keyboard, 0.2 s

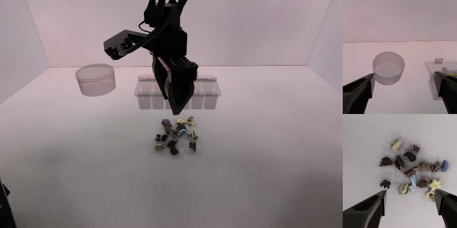R -2 216 353, -1 100 1, -32 -1 95, 54. L -254 1 373, 13 42 90, 99 -9 -10, 69. Camera 337, -1 59 81, 100 1 0

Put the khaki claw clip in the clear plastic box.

R> a5 f9 s4 q7 x6
